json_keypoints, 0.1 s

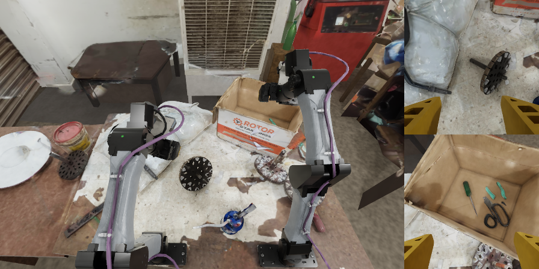R 475 -199 339, 63 4 -77, -5 -99 -9, 80. L 282 198 286, 52 -19 -83, -34 -94 0, 58. Camera -106 60 840, 62 2 -78, 2 -100 -1
{"right": {"points": [399.2, -204.3, 432.2, 477.6, -149.9, 344.0, 472.3, -249.0, 334.6]}, "left": {"points": [220.3, 220.8, 386.3, 269.2, 161.2, 286.5, 295.7, 234.6, 286.1]}}

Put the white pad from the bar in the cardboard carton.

{"right": {"points": [401.7, -205.4, 434.8, 481.6, -150.1, 348.4, 477.0, -249.4, 338.4]}, "left": {"points": [220.3, 220.8, 386.2, 269.3, 161.2, 286.3, 295.7, 234.5, 285.9]}}
